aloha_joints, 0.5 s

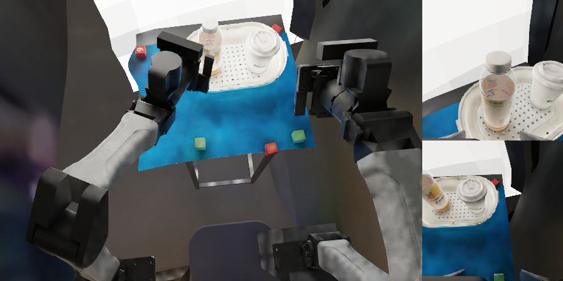R joints -1 72 71 -43 -1 1, 331 -250 212, 73 1 -69, -1 -100 -2, 74. L joints -27 108 72 15 0 1, 487 3 134, 83 -42 -36, -46 -89 -1, 74. Camera 66 -7 819, 30 -2 -95, -10 -100 -1
[-0.477, 1.878, 1.256, 0.259, -0.003, 0.014, 1.00, -0.011, 1.257, 1.239, -0.742, -0.017, 0.014, 1.00]

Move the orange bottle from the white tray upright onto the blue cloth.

[-0.498, 2.224, 1.533, 0.364, -0.002, 0.017, 1.00, -0.011, 1.257, 1.240, -0.742, -0.017, 0.014, 1.00]
